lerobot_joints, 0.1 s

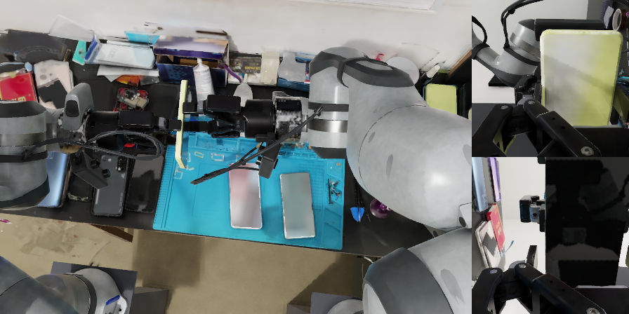R joints 63 8 -42 -145 106 93 -60, 365 102 264, -9 100 0, 0 0 100, 88. L joints -25 -9 38 -162 -80 91 66, 333 104 265, 8 -100 0, 0 0 -100, 72. Camera 81 -28 961, 30 3 -95, 11 -99 0
{"right_j1.pos": 63.0, "right_j2.pos": 7.9, "right_j3.pos": -41.9, "right_j4.pos": -145.2, "right_j5.pos": 106.2, "right_j6.pos": 93.4, "right_j7.pos": -59.8, "right_grip.pos": 100, "left_j1.pos": -24.6, "left_j2.pos": -9.1, "left_j3.pos": 37.6, "left_j4.pos": -162.3, "left_j5.pos": -80.4, "left_j6.pos": 91.3, "left_j7.pos": 65.8, "left_grip.pos": 82}

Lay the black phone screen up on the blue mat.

{"right_j1.pos": 63.2, "right_j2.pos": 8.0, "right_j3.pos": -41.5, "right_j4.pos": -145.1, "right_j5.pos": 107.1, "right_j6.pos": 93.8, "right_j7.pos": -59.9, "right_grip.pos": 60, "left_j1.pos": -24.6, "left_j2.pos": -9.1, "left_j3.pos": 37.6, "left_j4.pos": -162.3, "left_j5.pos": -80.4, "left_j6.pos": 91.3, "left_j7.pos": 65.8, "left_grip.pos": 60}
